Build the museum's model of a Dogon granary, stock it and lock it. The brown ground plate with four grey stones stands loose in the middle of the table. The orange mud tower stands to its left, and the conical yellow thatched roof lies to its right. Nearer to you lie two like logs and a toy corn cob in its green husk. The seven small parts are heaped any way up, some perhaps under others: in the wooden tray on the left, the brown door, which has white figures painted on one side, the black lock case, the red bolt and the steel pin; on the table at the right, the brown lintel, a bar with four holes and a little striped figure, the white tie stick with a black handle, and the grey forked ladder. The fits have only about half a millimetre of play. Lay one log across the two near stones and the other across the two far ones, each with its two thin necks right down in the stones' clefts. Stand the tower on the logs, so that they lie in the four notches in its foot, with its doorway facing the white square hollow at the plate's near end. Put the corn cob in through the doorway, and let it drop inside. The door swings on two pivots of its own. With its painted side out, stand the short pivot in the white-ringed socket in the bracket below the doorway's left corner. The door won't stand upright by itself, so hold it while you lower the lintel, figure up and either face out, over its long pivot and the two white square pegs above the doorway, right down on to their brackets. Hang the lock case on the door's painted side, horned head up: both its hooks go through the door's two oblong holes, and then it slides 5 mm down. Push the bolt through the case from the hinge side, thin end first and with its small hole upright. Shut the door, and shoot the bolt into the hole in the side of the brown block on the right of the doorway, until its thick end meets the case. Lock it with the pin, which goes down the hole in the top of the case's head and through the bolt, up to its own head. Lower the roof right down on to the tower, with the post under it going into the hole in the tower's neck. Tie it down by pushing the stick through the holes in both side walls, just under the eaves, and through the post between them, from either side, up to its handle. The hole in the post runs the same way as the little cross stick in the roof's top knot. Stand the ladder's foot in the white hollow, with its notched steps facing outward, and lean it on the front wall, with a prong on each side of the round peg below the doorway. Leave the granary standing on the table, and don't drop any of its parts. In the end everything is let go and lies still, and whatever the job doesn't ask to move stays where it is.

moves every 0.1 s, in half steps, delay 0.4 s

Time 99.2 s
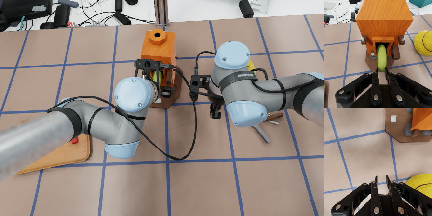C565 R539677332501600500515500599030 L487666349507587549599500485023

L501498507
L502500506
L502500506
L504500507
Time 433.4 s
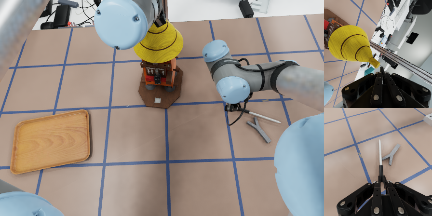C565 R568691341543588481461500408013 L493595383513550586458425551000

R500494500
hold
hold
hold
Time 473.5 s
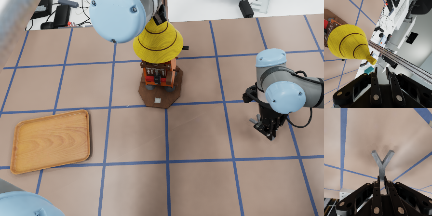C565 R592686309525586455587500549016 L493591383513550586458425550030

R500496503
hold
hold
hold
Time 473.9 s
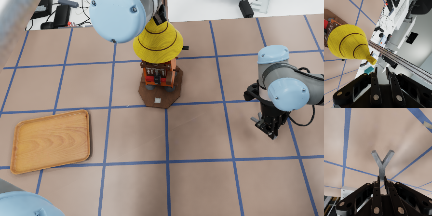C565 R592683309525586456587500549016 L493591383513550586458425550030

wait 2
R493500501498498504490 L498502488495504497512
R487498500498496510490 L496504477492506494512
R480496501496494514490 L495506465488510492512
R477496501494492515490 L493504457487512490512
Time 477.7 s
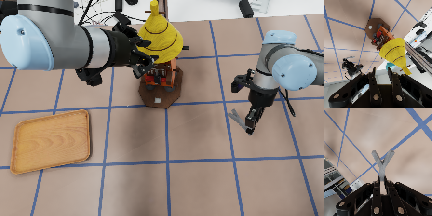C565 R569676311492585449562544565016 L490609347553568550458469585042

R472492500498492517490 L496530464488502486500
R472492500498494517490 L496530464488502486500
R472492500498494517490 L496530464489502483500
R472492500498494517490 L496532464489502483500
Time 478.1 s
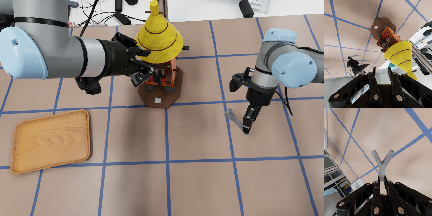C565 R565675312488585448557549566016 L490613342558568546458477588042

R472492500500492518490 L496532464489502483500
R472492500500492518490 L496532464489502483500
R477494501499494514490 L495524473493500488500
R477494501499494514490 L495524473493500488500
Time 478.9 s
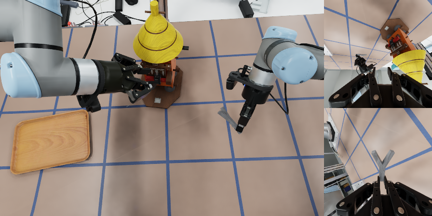C565 R559673312480582447546556569016 L489621334567564538458491590042

R472492500500494516490 L496530464490500485500
R472492500501492517490 L496530464490500485500
R476492499500494516490 L496526470491500486500
R477492501500494516490 L496524470493500485500
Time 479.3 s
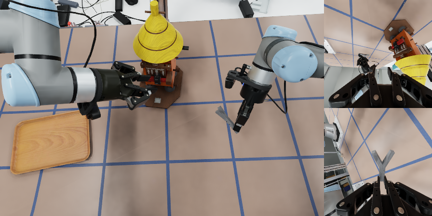C565 R556671312476581446541559570016 L489624330570562536457496590042

R477492501500494516490 L496524467493500485500
R474492501500494516490 L496526467493500485500
R474492501500494516490 L496528464493498485500
R472492500500494516490 L495528463493498485500
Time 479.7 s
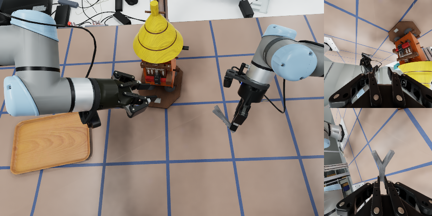C565 R553670312472580446535561572016 L488628326574559533457503590042

R472492500501494517490 L496528461492498484500
R472492500501494517490 L496528461492498484500
R474492501502494514490 L496524467493498485500
R470490502503494516490 L498518476495500488500
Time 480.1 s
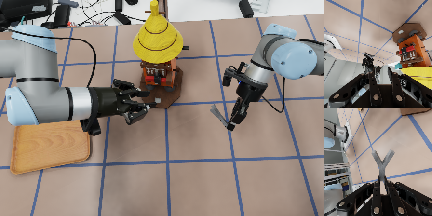C565 R550669312468578446529562572016 L488632322577555531458508590042

R466488503503492519490 L497510484498500494500
R460486502504492523490 L498504491
R457484502503492526490 L499502496
R460486502504492523490
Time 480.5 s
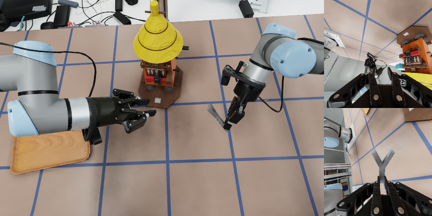C565 R546668313465576445523564574016 L488635317580551530458514590042

R460486502504492523490
R459486503505492525490
R457486502505492525490
R454484502505492527490
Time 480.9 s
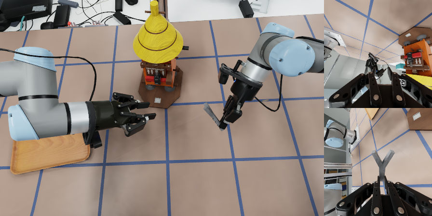C565 R542666313460574446515564575016 L487636316582550529458516589042

R460486502505492525490
R459486503505492525490
R459486503505492525490
R456484503506494526490
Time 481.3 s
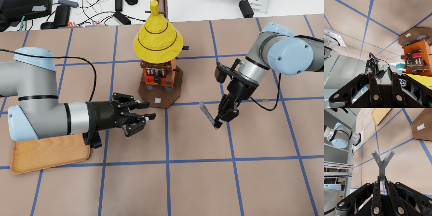C565 R537664313454571446507564577016 L487636316581550529458516589042

R453484503506494526490
R460486502506494523490
R459486503506494523490
R459486503508494525490
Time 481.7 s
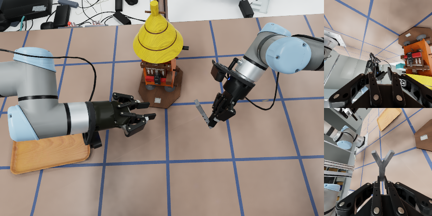C565 R532662314449567446498562578016 L487636316581550529458516589042

R456486503508494525490
R454484504509494526490
R460486502508494522490
R459486503509494524490
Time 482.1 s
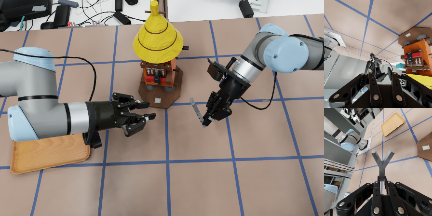C565 R527660314444563446490559580016 L487636316581550529458516589042

R459486503509496524490
R456486503509496526490
R454486504509496526490
R460488502508496522490
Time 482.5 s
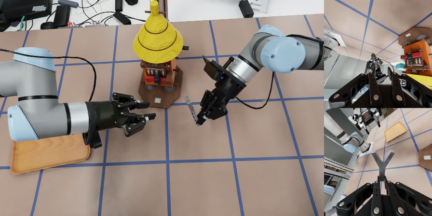C565 R522658315439559447482555582016 L487636316581550529458516589042

R459488503509496524490
R459488503509496524490
R456486503511496525490
R453486503511496525490
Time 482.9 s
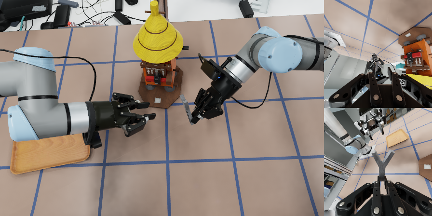C565 R517656315434554448475549583016 L487636316581550529458516589042

R460488502511498522490
R461488504511498522490
R463490502510498521490
R464492501510498521490
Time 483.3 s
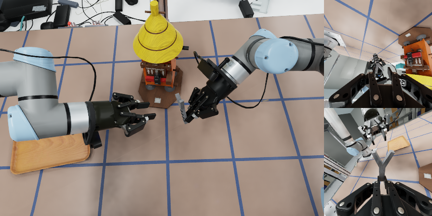C565 R511654315430550449469543585016 L487636316581550529458516589042

R466492500508498519490
R469494500507498518490
R472494500507498518490
R474496501506498513490
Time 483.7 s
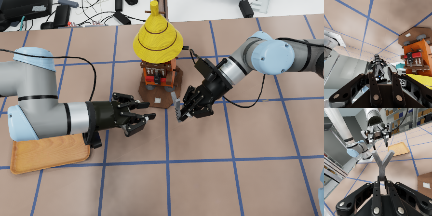C565 R507652316426546451465536587016 L487636316581550529458516589042

R477496501506500513490
R477498501506500510490
R480498501506500510490
R482498500505500509490
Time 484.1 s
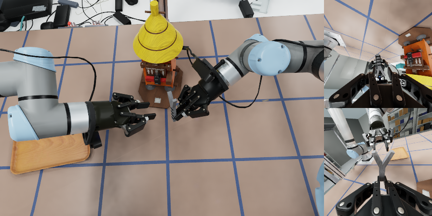C565 R503651316423542452461530587016 L487636316581550529458516589042

R483500498505500509490
R486500499505500509490
R486500499504500507490
R489500499504500507490
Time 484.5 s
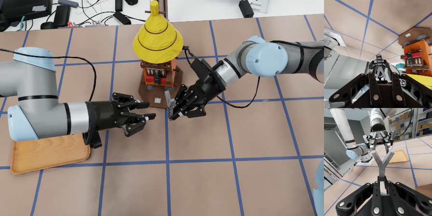C565 R500650317421539453460525588016 L487636316581550529458516589042

R489500499502500506490
R490502501502500506490
R492502499
R492502499502500506490
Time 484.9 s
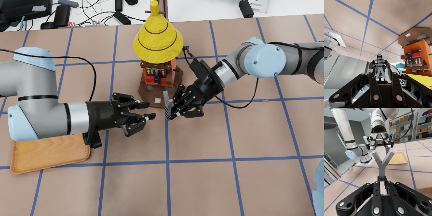C565 R498650317420538454459522589016 L487636316581550529458516589042

R492502499
R492502499
R492502499501500504490
R492502499501500504490
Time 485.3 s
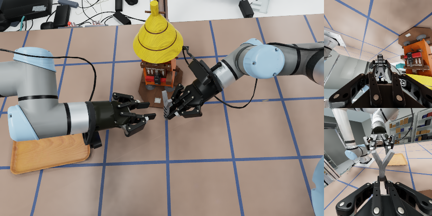C565 R497650317419536454459520589016 L487636316581550529458516589042

R492500499502500506490
R493500498502500506490
R493500498
R495502497
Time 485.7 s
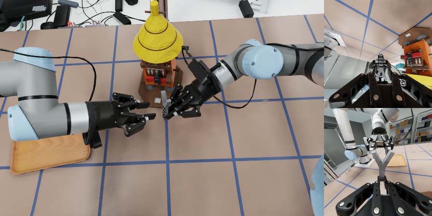C565 R496649317418535455458518589016 L487636316581550529458516589042

R496504498
R497504497
R499504498
R499504498
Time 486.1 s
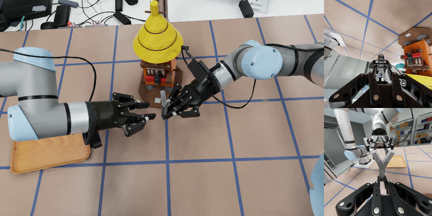C565 R495649317417534455458516589016 L487636316581550529458516589042

hold
hold
hold
hold
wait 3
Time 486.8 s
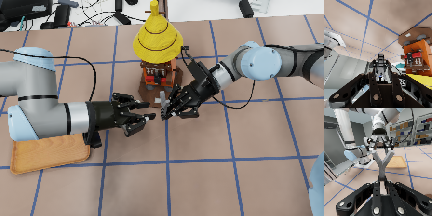C565 R495649317417534455458516589016 L487636316581550529458516589042

L508504504500500500490
L514508507499500498490
L521512509499500498490
L522516510
L522516510
L518512509
L516512507
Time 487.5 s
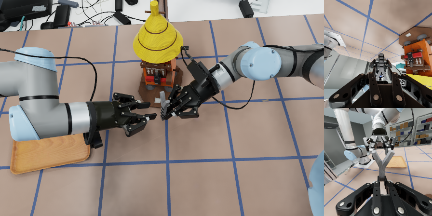C565 R495650317417533455458516589016 L488636316582550529458516589039

L515510508
L515510508
L515510508
L514510507
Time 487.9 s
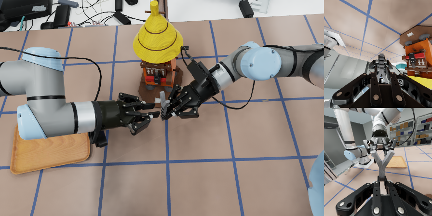C565 R495650317417533455458516589016 L491638317582550529458516589032

L512510505
L511508507
L509508505
L509506505
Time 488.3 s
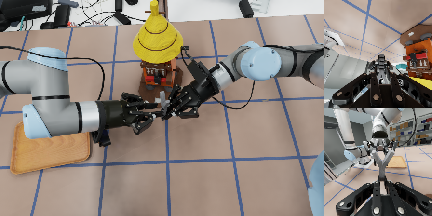C565 R495650317417533455458516589016 L493639318582549529458516589032

L509506505
L507506505
L507504505
L507504505
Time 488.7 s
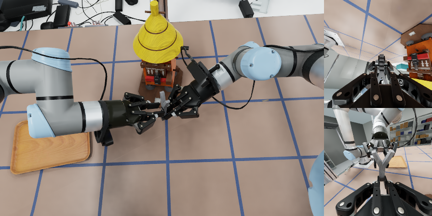C565 R495650317417533455458516589016 L494640318582549529458516589032

L507504505
L507504505
L505504503
L505504503
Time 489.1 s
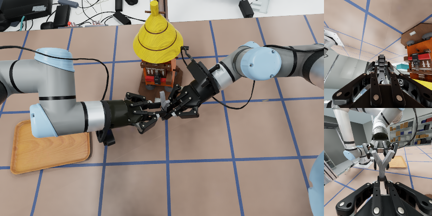C565 R495649317417534455458516589016 L495641319582549529458516589032

L505506503
L507506505
L505504503
L505504503
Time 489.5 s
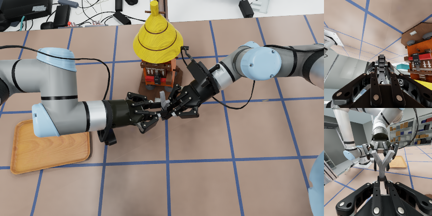C565 R495649317417534455458516589016 L496641319582550529458516589032

L503502503
hold
hold
L501500502502500499468
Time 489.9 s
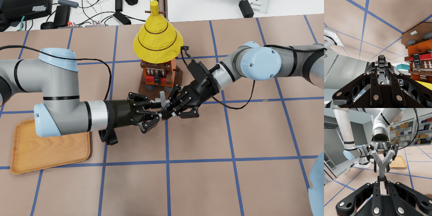C565 R495649317417534455458516589016 L497642319582550529458516589032

L500500500502500499468
L500500500500500500468
hold
L499500498500500500480
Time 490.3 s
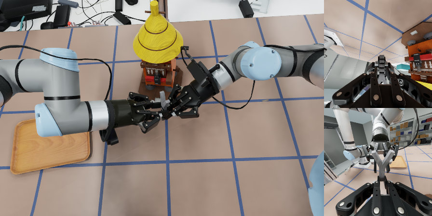C565 R495649317417534455458516589016 L497642320582549529458516589032

L499500498500500500484
L499500498500500500484
L499500498500500500484
hold
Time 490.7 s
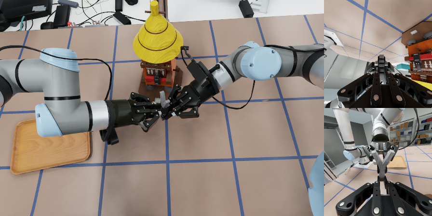C565 R495649317417534455458516589016 L497642320582549529458516590016

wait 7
R500500500500500500514
R500500500500500500512
R500500500500500500512
R500500500500500500512
hold
hold
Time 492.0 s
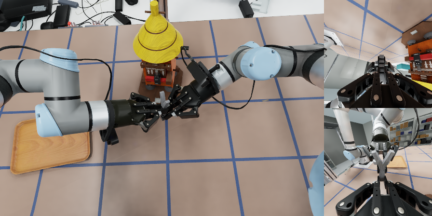C565 R495649317417534455458516589016 L497642320582549529458516590016

hold
hold
hold
hold
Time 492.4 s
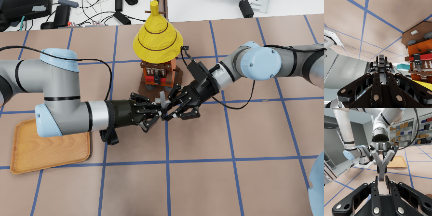C565 R495649317417534455458516589028 L497642320582549529458516589016

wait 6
R509496505 L498504507497494505490
R520492512 L497508513492490509490
R530488517 L495510519490484513490
R537486519 L495510522490482516490
R531488516 L495508519492484515490
R533488517 L494510521492482515490
R534488519 L492512522492480515490
R537486519 L491516526492478515490
R539486522 L489518527490476516490
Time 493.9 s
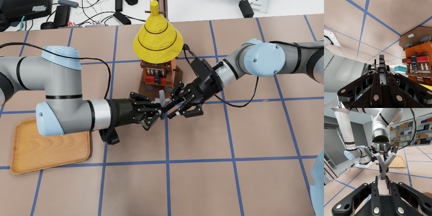C565 R497648318417534455458516589028 L496643321578554532453517586016

R533490517 L491514523493480514490
R523494512 L491518526493478514490
R514498507 L489522527494476515490
R508500504 L487528532494474515490
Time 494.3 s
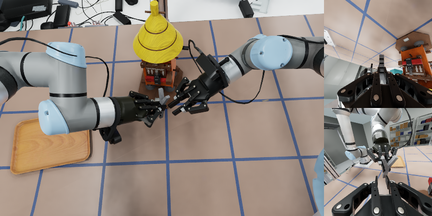C565 R501646320417534455458516589028 L495645324571560536445517582016

R504502502 L489528533494474515490
L487530534496472514490
L487532534497472513490
L487534534499472511490
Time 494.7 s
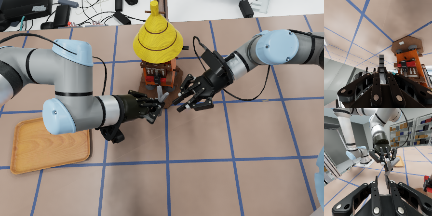C565 R504645322417534455458516589028 L494647327564566540436516576016

L487536534499472511490
L489530530499476508490
L490532529499476508490
L490532529501476507490
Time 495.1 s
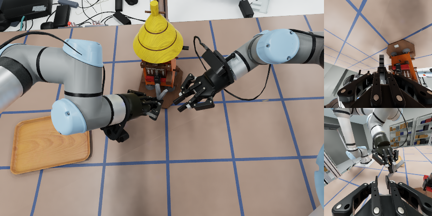C565 R505645322417534455458516589028 L492650331555570546427513567016

L492536530501474507490
L490538532501474507490
L490538532501474507490
L490540529502474506490
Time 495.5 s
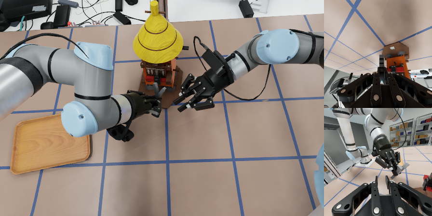C565 R505645322417534455458516589028 L490654334547572551420510559016

L492540528504474505490
L492542528505476506490
L492544525505476506490
L492546525504476505490
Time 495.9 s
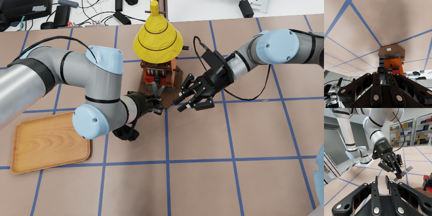C565 R505645322417534455458516589028 L489659338539573556414507550016

L493538519504480505490
L494540518504480502490
L494540518504480502490
L494544518506480501490
